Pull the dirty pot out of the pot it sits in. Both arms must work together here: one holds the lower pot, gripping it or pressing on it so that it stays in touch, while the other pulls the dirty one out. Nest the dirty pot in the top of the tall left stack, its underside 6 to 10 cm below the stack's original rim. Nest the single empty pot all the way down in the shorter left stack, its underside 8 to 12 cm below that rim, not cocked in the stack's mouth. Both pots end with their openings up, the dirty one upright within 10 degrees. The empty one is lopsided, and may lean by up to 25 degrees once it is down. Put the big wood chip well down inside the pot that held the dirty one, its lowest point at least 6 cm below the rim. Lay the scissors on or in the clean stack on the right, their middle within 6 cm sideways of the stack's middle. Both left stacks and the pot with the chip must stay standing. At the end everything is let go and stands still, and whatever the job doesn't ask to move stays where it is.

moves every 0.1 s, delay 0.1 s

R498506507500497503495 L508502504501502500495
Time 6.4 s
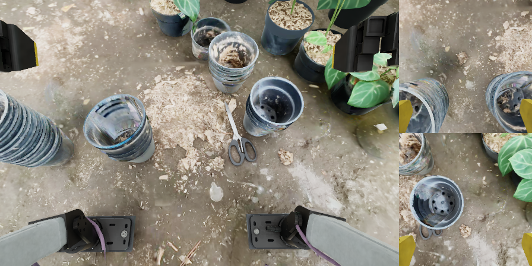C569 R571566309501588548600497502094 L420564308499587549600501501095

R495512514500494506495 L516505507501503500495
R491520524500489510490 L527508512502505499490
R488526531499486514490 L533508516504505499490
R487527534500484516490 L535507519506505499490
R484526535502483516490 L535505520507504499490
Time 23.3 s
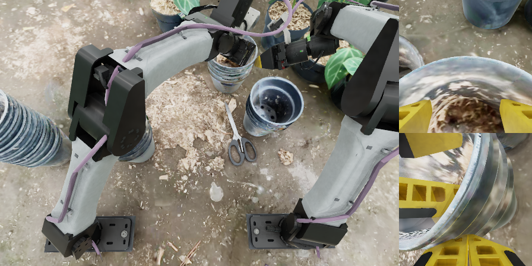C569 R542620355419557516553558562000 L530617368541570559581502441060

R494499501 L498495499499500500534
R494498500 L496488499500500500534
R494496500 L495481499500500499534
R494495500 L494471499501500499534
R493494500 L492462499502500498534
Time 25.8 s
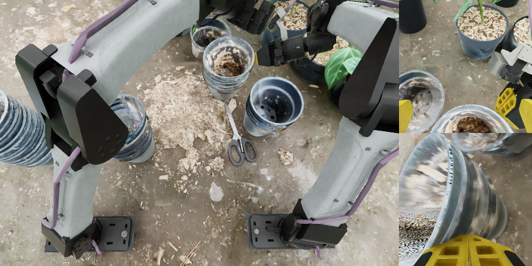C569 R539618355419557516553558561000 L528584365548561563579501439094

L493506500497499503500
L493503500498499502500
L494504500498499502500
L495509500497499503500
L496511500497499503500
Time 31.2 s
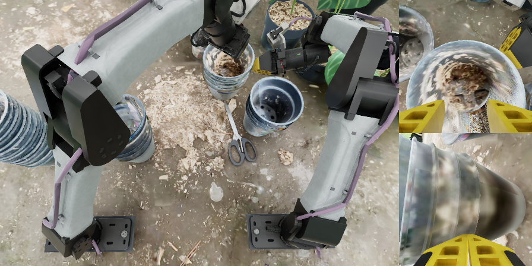C569 R541625354409540506540586533000 L521600353534583544580500439037

R500497501 L501496501
R500497501 L501496500
R500496501 L501496501
R500496501 L500497501
R499497500 L502506503499500501500
R499498500 L504516505497500503500
R498498500 L506528508495500505500
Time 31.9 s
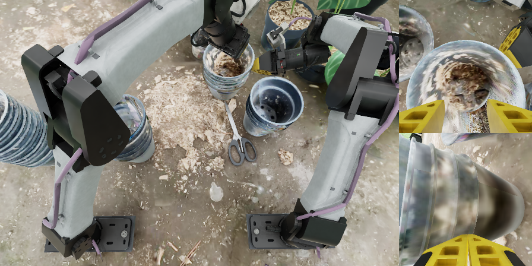C569 R541625354409540507540585534000 L522599353534583544580500439037

R498498500 L506540508493501506500
R498498500 L503540503492501507500
R498497500 L501536501493501506500
R498497500 L501526501496500504500
R498497500 L501517501
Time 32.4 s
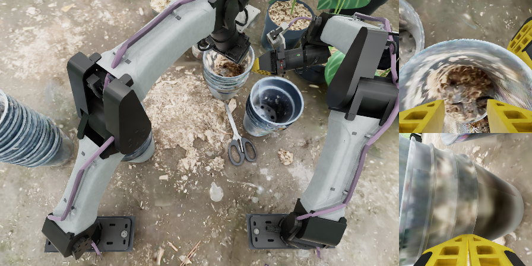C569 R541625354409540507540585535000 L524611356529588538579500439037

L502517502
L502521503
L502524504
L502524504
L503522504
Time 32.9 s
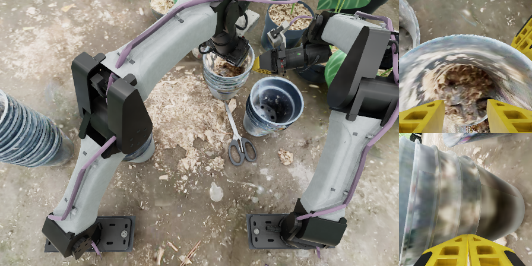C569 R541624354409540508540585534000 L524613356529588538579500439037

L503522505
L502524504
L502524504
L502522503
L502517503
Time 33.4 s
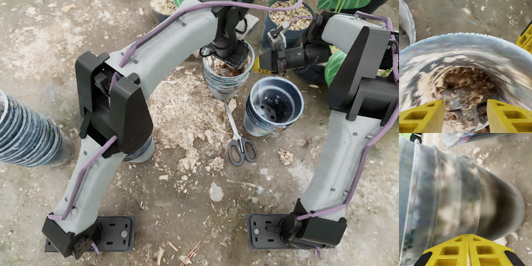C569 R541624354409540508540585534000 L525616356529588538579500439037

L501516503
L501515502
L500515502
L500516502
L500515501499500501540
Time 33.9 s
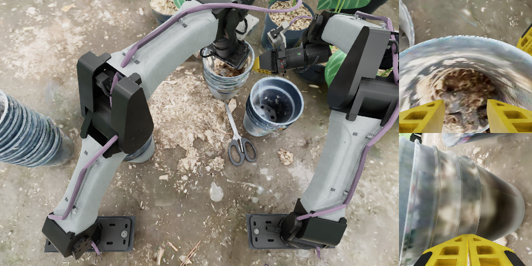C569 R541624354409540508540585534000 L525617357530588538579500439037

L499511501499500501540
L500504501500500501539
L500502500500500500534
L500502500500500500534
L500503500500500500534
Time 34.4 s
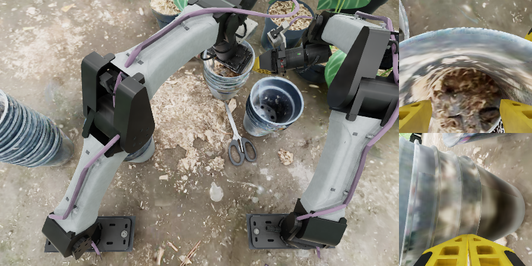C569 R541624354409540508540585534000 L525619357529588538579500439060

L500503500500500500534
L500502500500500500534
L500502500500500500534
L500502500500500500534
L500502500500500500534
L500502500500500500534
L500502500500500500534
L500502500500500500534
L500502500500500500534
L500502500500500500534
L500502500500500500534
L500502500500500500534
L500502500500500500534
L500502500500500500534
L500502500500500500534
R497501500 L500502500500500500534
R495502499 L500502500500500500534
R493501499 L500502500500500500534
R493498500 L500502500500500500534
R494494502 L500502500500500500534
R495492503 L500502500500500500534
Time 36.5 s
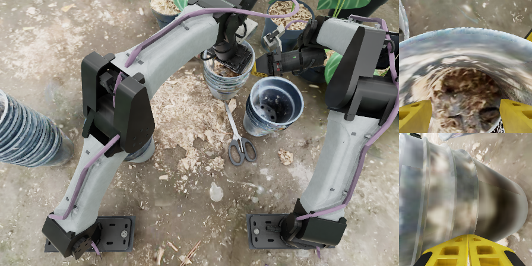C569 R538627353409540506540586533000 L525619357529588538579500439060

R497491503 L500502500500500500534
R498492503 L500502500500500500534
R498492502 L499499500500500500534
R498492502 L499496500500500500534
R497492502 L499493499500500500534
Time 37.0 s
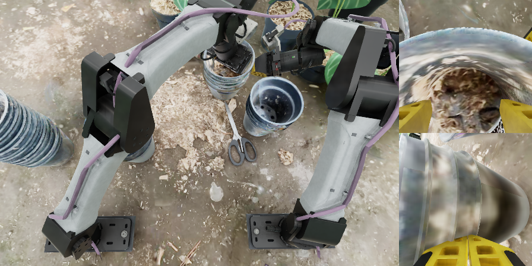C569 R538627353409541507541585533000 L525619357529588538579500439060

R497492502 L499490499500500500534
R497493502 L499490499500500500534
R497494501 L499487499500500500534
R497496500 L499484499500501500534
R497497500 L500483499500501500534
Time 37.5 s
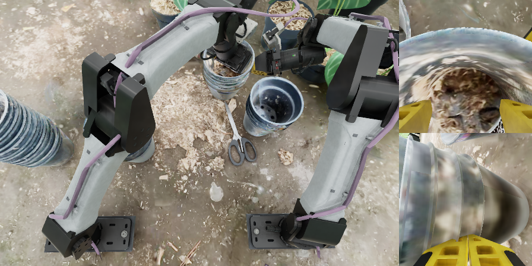C569 R538625354409541508541584534000 L525619357528589537580501440060

R497498499 L500481498500501499534
R497499499 L500478499501501498534
R498499499 L501478499501501498534
L502479500502501497534
L503481501502501497534
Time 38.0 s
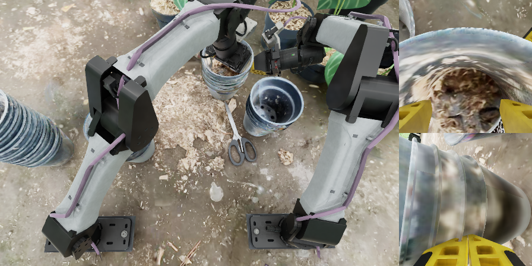C569 R537625354409541508541585534000 L524618357525590536580502440060

L503482500502501497534
L503482500502501497534
L503482501502501497534
L503484501502501497534
R501502500 L503487501502501497534
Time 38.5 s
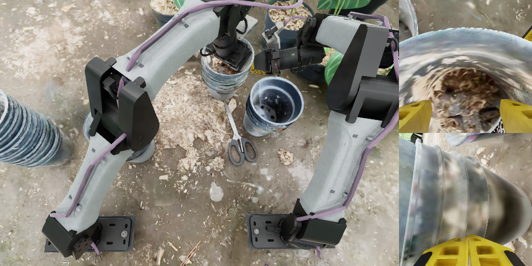C569 R536624354409540508540585535000 L524615357526589537580502440060

R502502500 L502494500501501498534
R502502500 L502495500501501498534
R502502500 L502495500501501498534
R501502500 L502495500501501498534
R501502500 L502495500501501499534
R501502500 L501495499501501499534
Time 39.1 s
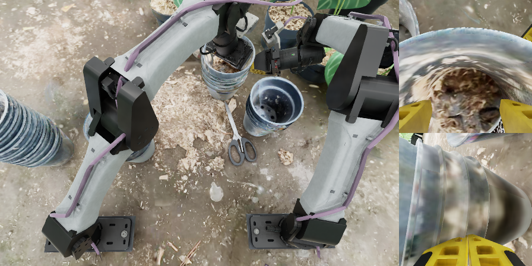C569 R536624354409540508540585534000 L524615357527589537580501440060

R501502500 L501494499501500499534
R501502500 L501495500501500499534
R501502500 L501495500501500499534
R501502500 L501495500501500499534
R501502500 L501495500501500499534
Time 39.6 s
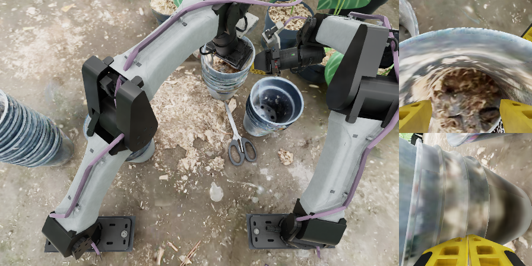C569 R536624354409540508540585534000 L524615357527589537580501439060

L500488499502500498534
R500501500 L498482499503500498534
L495475498505500497534
R499500500 L493471498506499497534
R499499500 L490471497506499497534
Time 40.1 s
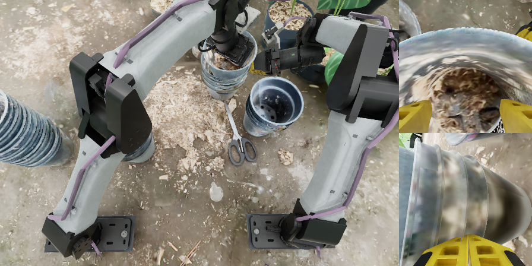C569 R536624353409540507540585534000 L524610356531587539579499439060

L489470498507499497534
R499498501 L488471498507499497534
R499498501 L488470498508498496534
R499498501 L487467497509497495534
R499498501 L486466496509496495534
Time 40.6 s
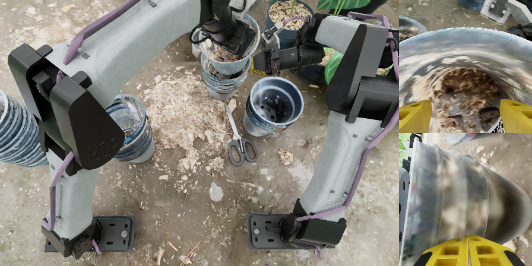C569 R536624353409540507540585533000 L522595352538580546578499438060

R499498501 L477471495506492497534
R499498501 L468477495503488499534
R499498501 L460487493499486501534
R499498500 L453494493497485502534
R500498500 L449499493496484503534
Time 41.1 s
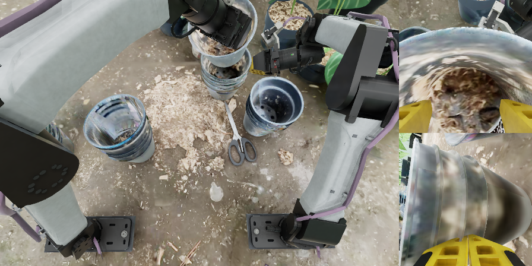C569 R536624354409540507540585534000 L513581345540574554581498442060

R500498499 L448501491496483504534
R500498499 L449501490495482504534
L449501488495482504534
R504501500 L448502488494482504534
R508503500 L446504487493481505534
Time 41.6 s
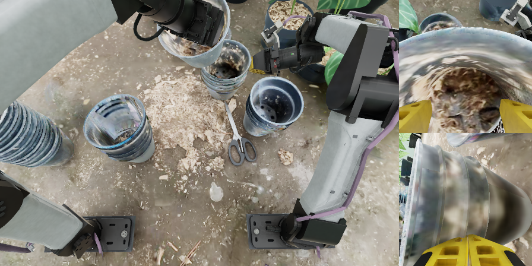C569 R536624354409541508541585534000 L497575339533575558589496455060

R511503501 L446504487493481505534
R515504501 L447505486493481505534
R521499503 L447505485492482506534
R528497503 L447504484492482506534
R525496502498502493500 L447504484491482506534
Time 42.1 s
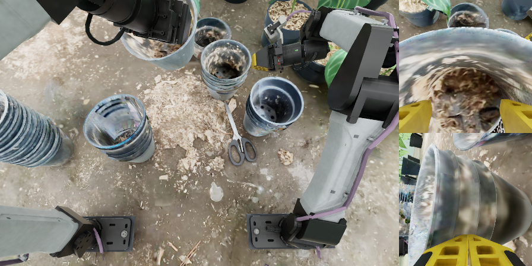C569 R538620355409541508541583538000 L483570334525576560595494468060

R518496499498503485500 L446506483491482506534
R508491497499504478500 L447506482490482506534
R504477501502505474500 L447506482490483506534
R501470506505505472500 L448505481490483506534
R500475508505506472500 L448503481490483506534
